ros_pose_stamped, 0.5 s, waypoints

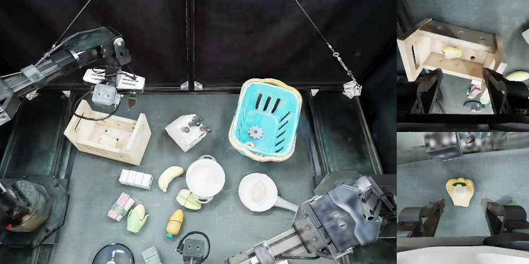R -222 -1 41, -5 -7 -100, 12 99 -8, 61. L 265 214 170, -25 17 -95, -9 -98 -15, 62. Camera -160 -5 850, 44 -2 -90, -1 -100 1
right_pose: {position: {x: -0.2224, y: -0.0005, z: 0.0406}, orientation: {x: -0.061, y: -0.997, z: 0.039, w: 0.023}}
right_gripper: {position: 0.0611}
left_pose: {position: {x: 0.2649, y: 0.2140, z: 0.1700}, orientation: {x: -0.987, y: 0.036, z: 0.130, w: 0.083}}
left_gripper: {position: 0.0616}

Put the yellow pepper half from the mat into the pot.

right_pose: {position: {x: -0.2231, y: -0.0058, z: 0.0284}, orientation: {x: -0.056, y: -0.997, z: 0.049, w: 0.018}}
right_gripper: {position: 0.0613}
left_pose: {position: {x: 0.2648, y: 0.2140, z: 0.1700}, orientation: {x: -0.987, y: 0.036, z: 0.130, w: 0.083}}
